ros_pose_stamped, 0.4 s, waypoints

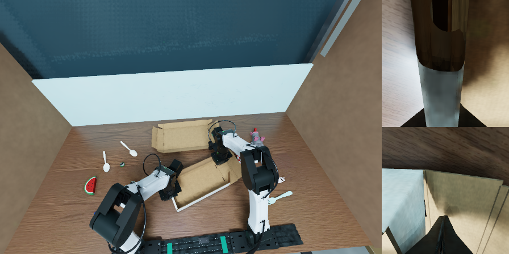R 372 -176 36, -4 0 -100, 35 -94 -2, 0. L 221 106 21, -2 0 -100, 36 -93 -1, 8. Camera -45 9 872, 65 -4 -76, -8 -100 -2
right_pose: {position: {x: 0.3720, y: -0.1758, z: 0.0359}, orientation: {x: -0.984, y: -0.176, z: 0.021, w: 0.005}}
right_gripper: {position: 0.0000}
left_pose: {position: {x: 0.2214, y: 0.1060, z: 0.0210}, orientation: {x: -0.983, y: -0.181, z: 0.010, w: 0.004}}
left_gripper: {position: 0.0079}

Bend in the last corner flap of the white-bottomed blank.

right_pose: {position: {x: 0.3700, y: -0.1759, z: 0.0355}, orientation: {x: -0.984, y: -0.177, z: 0.023, w: -0.001}}
left_pose: {position: {x: 0.2215, y: 0.1059, z: 0.0210}, orientation: {x: -0.983, y: -0.181, z: 0.010, w: 0.004}}
left_gripper: {position: 0.0000}
